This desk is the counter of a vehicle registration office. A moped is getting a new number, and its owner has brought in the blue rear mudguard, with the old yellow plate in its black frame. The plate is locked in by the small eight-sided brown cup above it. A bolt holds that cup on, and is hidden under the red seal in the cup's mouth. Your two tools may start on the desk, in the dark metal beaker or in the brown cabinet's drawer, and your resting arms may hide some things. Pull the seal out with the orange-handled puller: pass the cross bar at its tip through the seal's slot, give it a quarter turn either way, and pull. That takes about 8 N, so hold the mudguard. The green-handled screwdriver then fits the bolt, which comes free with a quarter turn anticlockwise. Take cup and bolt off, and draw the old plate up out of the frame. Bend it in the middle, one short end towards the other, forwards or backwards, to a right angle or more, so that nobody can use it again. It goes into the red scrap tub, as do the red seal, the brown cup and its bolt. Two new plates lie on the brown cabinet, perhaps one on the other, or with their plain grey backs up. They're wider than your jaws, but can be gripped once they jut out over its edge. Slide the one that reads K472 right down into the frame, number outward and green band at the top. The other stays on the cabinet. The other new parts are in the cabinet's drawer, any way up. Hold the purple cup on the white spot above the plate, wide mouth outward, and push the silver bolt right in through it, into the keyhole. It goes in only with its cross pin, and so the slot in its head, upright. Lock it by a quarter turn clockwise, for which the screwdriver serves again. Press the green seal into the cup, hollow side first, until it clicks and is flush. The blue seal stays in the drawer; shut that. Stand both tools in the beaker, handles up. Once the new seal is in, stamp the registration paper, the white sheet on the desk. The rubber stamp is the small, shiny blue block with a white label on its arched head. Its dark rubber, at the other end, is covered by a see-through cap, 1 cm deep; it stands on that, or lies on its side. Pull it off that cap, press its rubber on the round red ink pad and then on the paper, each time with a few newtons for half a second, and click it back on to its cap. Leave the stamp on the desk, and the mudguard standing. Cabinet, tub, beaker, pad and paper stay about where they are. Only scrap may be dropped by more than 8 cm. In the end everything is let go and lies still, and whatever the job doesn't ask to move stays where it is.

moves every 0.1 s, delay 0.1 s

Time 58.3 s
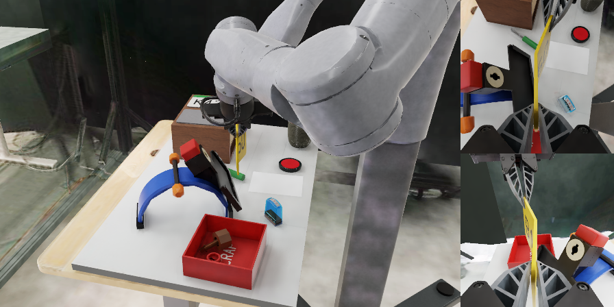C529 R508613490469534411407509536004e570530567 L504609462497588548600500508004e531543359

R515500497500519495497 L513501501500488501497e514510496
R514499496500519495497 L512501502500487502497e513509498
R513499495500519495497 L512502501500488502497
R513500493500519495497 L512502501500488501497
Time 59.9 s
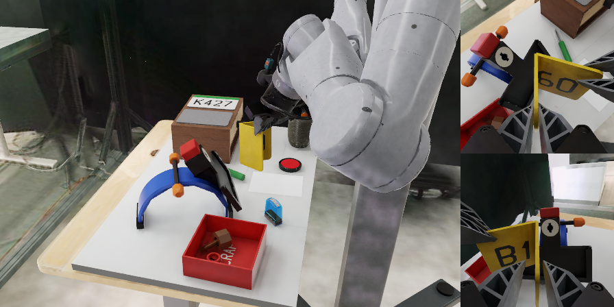C529 R520610482419547465471519594017e585535568 L515610466463586535579509561004e541558365

R523488510 L499501498e485489499
R519491509 L497500498
R514494507 L498500498
R507497504
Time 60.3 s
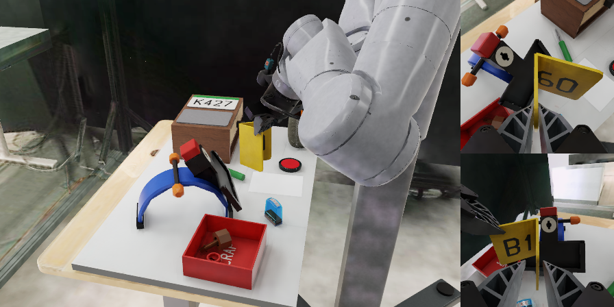C529 R527605486419547465471519594017e591530571 L515610466463586535578509561004e537556365

R503500501 Le494496500
Le494496500
L498500498
hold
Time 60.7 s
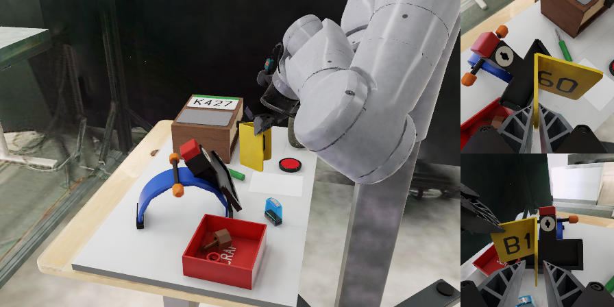C529 R528605486419547465471519594017e592529571 L515610466463586535578509561004e536555365

hold
R493502508501502498527 L490496499503504506497
R487506518502503496527 L482492499506508511497
R474508533503505495516 L473488494508512516497
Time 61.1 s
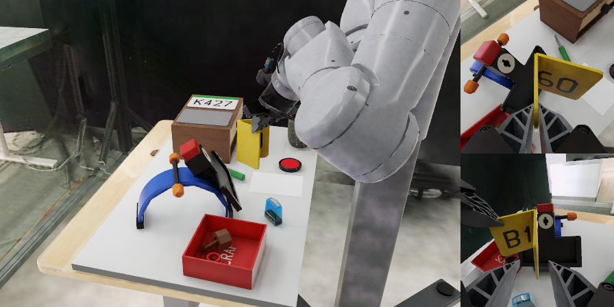C529 R527607488420550467473520594036e593529571 L512608466460582540581511558004e536552362

R467512544504507493500 L468485493509516520497
R463511548505508493500 L472488485502517524497
R463510548505508493500 L478491481495517527497
R462510548505508493500 L490495480487518530497
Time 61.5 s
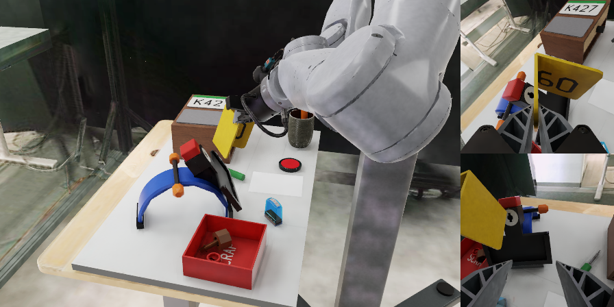C529 R514614506425562478486518597045e592524572 L500601464447561559585539536004e537538352

R462510548505508493500 L495497477481518533497
R462510546505507493500 L503503478479517529497
R462510545505507493500 L504509478478516527497
R462510545505508493500 L506518476475517525497
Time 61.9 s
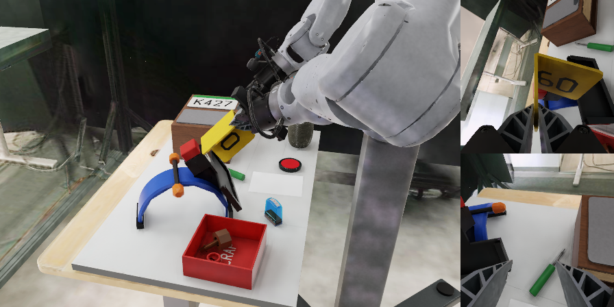C529 R501620525432573491499512599045e588523572 L500600456437551558561579498004e538532348

R463510545504508492500 L506526472472518524497
R463510544504507492500 L507535469469519523497
R462510545505507493500 L507542467466520523497e499503502
R466508538504506494500 L508546468465521521497e497508505
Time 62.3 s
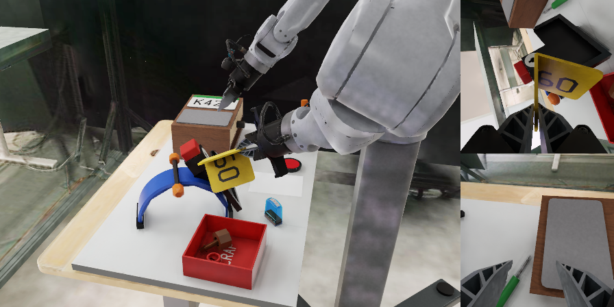C529 R487626544442581503511505599045e580525571 L502612445434552554523582448004e537532349

R470507532503506495500 L511551466464520519497
R478505523502504496500e485509494 L512551468465518518497
R484503515501502497500e490507495 L508545473468518518497
R493503507 L507542482478513512497e501523512
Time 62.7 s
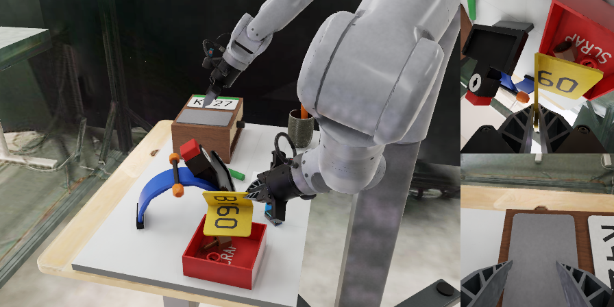C529 R478628554448585509517500599045e573527569 L506632431432559544484546413004e534537353

R498501502 L504539488486508507497e511525507
L505535490493503502497
L505528497
L503519500
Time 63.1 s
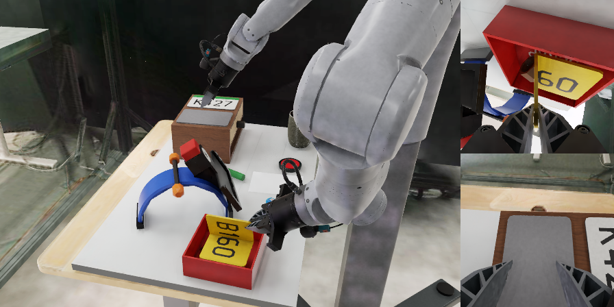C529 R478628555448585509517500599045e572528568 L506643429432560542475535410004e535544357

L506517498e513512500
L506510499499500499517e515508495
L503504496499499500517
L507496494500500500512
